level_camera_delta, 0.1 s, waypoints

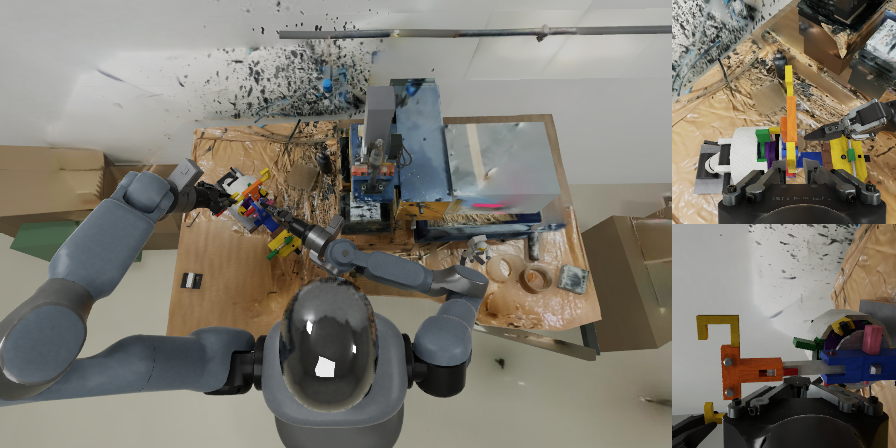R -231 1029 457, -81 13 58, 10 99 -7, 0. L -291 930 431, 32 87 37, 69 5 -72, 19. Camera 1283, -1 93 36, 100 1 0

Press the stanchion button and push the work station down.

R500501501499501500500 L500499500500500500501
